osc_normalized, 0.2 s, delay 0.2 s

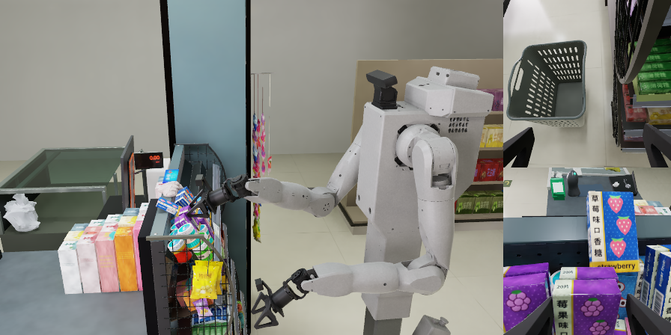R 806 52 155, 87 -17 -46, -15 -99 8, 59. L 600 279 -161, 78 6 -62, -3 -99 -14, 89. Base. Camera 766 1518 846, -11 -93 -34, -99 12 0

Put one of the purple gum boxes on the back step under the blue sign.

[0.018, -0.005, -0.017, 0.000, 0.000, 0.000, -0.31, 0.000, 0.000, 0.000, 0.000, 0.000, 0.000, -0.98, 0.000, 0.000, 0.000]
